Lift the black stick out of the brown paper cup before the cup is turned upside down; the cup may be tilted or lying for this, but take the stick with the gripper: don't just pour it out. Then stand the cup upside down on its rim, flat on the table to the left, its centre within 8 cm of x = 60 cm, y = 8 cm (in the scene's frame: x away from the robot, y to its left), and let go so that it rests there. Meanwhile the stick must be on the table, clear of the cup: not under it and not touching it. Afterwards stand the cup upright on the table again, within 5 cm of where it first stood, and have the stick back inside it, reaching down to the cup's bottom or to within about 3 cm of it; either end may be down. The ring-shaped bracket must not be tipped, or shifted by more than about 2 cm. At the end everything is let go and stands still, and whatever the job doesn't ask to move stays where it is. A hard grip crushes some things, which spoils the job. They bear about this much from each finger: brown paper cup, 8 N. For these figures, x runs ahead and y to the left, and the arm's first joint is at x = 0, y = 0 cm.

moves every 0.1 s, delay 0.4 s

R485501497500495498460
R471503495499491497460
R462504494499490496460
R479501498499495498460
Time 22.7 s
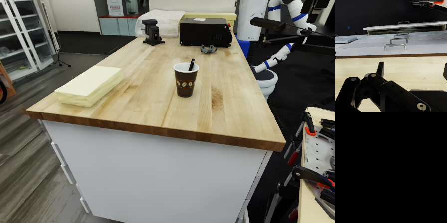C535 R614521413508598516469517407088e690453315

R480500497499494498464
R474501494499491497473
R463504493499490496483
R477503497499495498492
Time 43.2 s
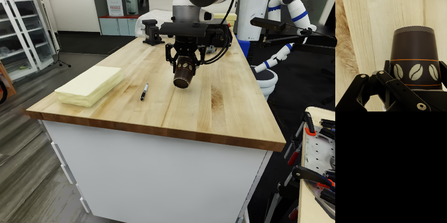C535 R517566409497599490406501533072e611449361

R498504499496500502500
R498505498
R499508499497500501500
R499508501497500501500
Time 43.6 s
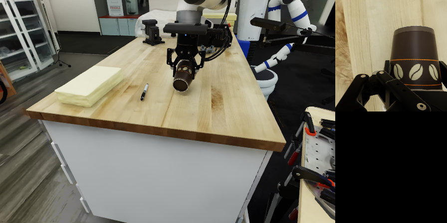C535 R517570410492596473405501532072e609451365

R499507501497500501500
R499504500
R499502499
hold
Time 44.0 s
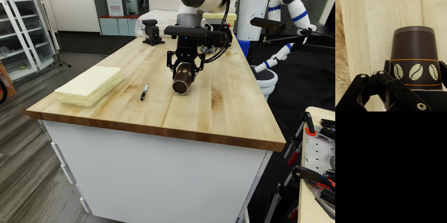C535 R516573409490595470405501532072e608453367

hold
hold
R500500500499500500516
R500500500499500500516
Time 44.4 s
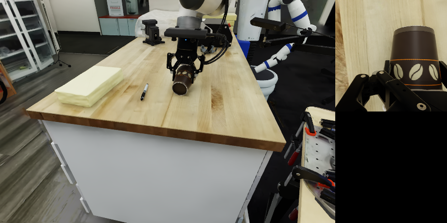C535 R516574409490594468405501532072e607454368

R500500500499500500514
R499500500500500500505
R500500500507500498500
R500501502515500495500
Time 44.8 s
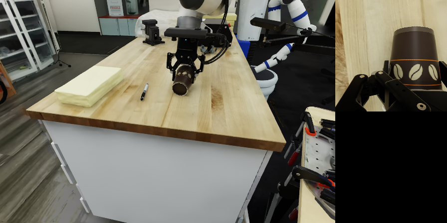C535 R516574409490594468405501532079e607454368

R502500499519500494500
R503500500518500494500
R505500504517501494500
R503500504518501494500
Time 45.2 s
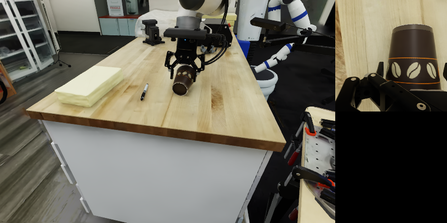C535 R516574410492596473405501532088e607453367

R502499501518500494500
R503499502518500494500
R503498504518500494500
R502499504518500495500
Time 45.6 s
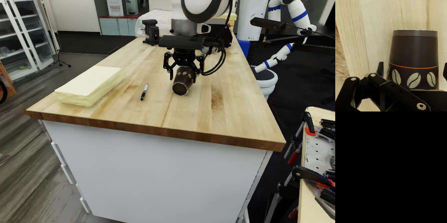C535 R516574410501600503405501532088e607451359

R502500503518501494500
R501500503518501494500
R500498503518500494500
R500498504518500495500
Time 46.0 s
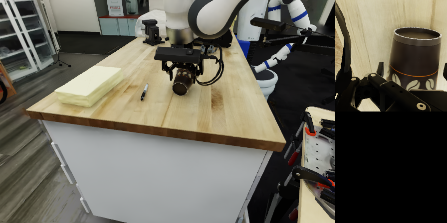C535 R517574411509596525405500532088e605451354

R501498504518500495500
R501498503518500494500
R500498503518501494500
R499498503518500495500
